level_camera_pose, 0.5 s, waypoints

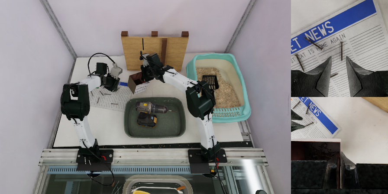R -44 827 634, -56 64 52, 80 25 55, 3. L -237 913 620, 35 81 47, 80 0 -60, 28. Camera 949, -3 86 51, 100 3 0
R489707408444564552580525555003 L441728405535581547580500440028

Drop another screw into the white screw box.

R490707409444564552580525554000 L442730405537580548580499440028
